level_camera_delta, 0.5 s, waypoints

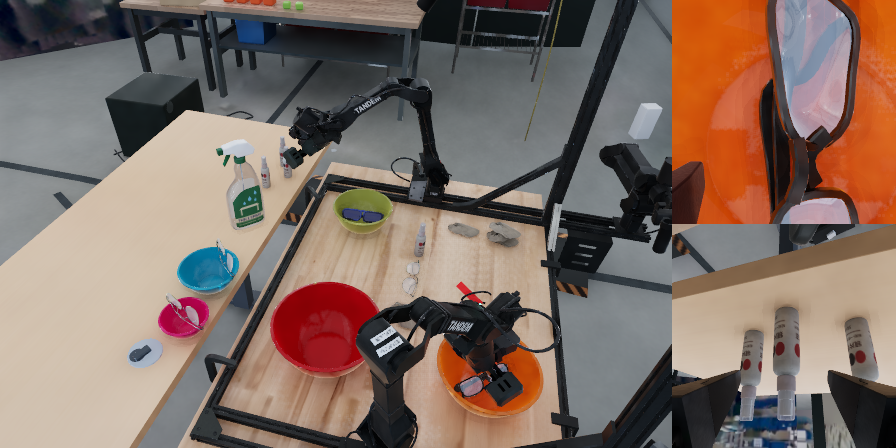R -133 846 1375, -58 71 41, -57 1 -82, 73. L 320 913 590, 30 94 15, 43 1 -90, 69. Camera 981, 0 64 77, 100 0 0

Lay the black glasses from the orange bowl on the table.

R500500500500500500501 L505520503501500496499
